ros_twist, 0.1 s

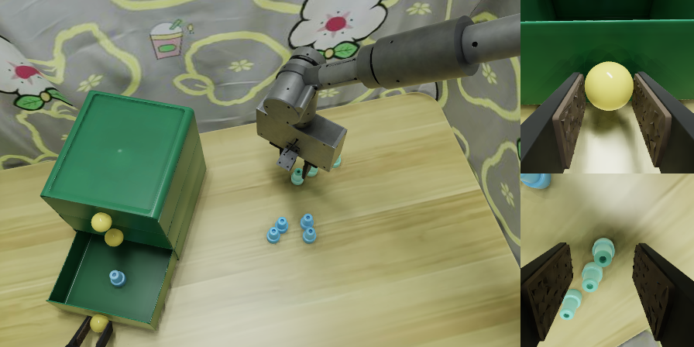R 547 -98 89, 1 -1 -100, 70 71 -1, 39. L 330 311 42, 81 -40 -43, -44 -90 1, 31. Camera 132 64 897, 45 -10 -89, -22 -98 0

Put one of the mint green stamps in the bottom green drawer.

right_twist: {linear: {x: 0.039, y: -0.029, z: -0.006}, angular: {x: 0.01, y: -0.01, z: 0.03}}
right_gripper: {position: 0.040}
left_twist: {linear: {x: 0.000, y: 0.000, z: 0.000}, angular: {x: 0.00, y: 0.00, z: 0.00}}
left_gripper: {position: 0.020}
